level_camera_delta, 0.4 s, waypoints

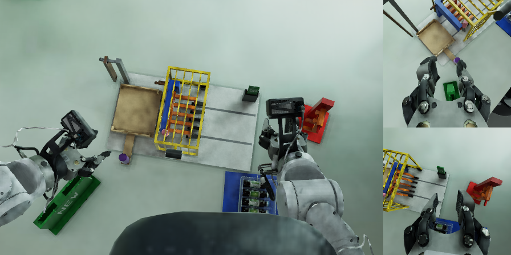R 191 859 223, -6 64 77, 100 0 8, 41. L -212 886 172, 56 67 49, 66 0 -76, 40. Camera 1028, 0 97 24, 100 0 0

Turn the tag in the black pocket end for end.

R503493500499500499501 L500500500500500500501
